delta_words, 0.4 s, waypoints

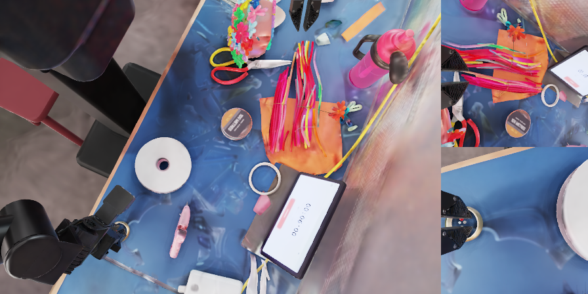R -272 855 -69, 0 100 0, 79 0 -61, 11. L 195 690 426, 1 82 -57, -100 0 -1, 14. Camera 875, 0 98 18, 100 0 0

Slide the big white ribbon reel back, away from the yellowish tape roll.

R right 1 up 5 ccw 1 open 2 L right 0 tipaway 0 open 1
